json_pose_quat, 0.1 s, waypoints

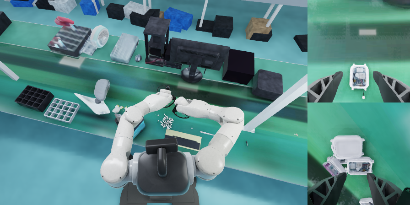R 508 -193 47, 46 -9 -88, -45 84 -32, 36. L 604 -107 43, 53 -19 -82, -35 -94 -1, 51. Camera -110 26 1211, 49 -2 -87, -7 -100 -2
{"right": {"position": [0.508, -0.193, 0.047], "rotation": [0.215, -0.264, 0.934, -0.109], "gripper": 0.036}, "left": {"position": [0.604, -0.107, 0.043], "rotation": [0.050, 0.940, -0.171, 0.293], "gripper": 0.051}}

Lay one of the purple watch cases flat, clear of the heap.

{"right": {"position": [0.510, -0.191, 0.066], "rotation": [0.215, -0.262, 0.935, -0.106], "gripper": 0.035}, "left": {"position": [0.601, -0.108, 0.063], "rotation": [0.058, 0.939, -0.168, 0.295], "gripper": 0.052}}
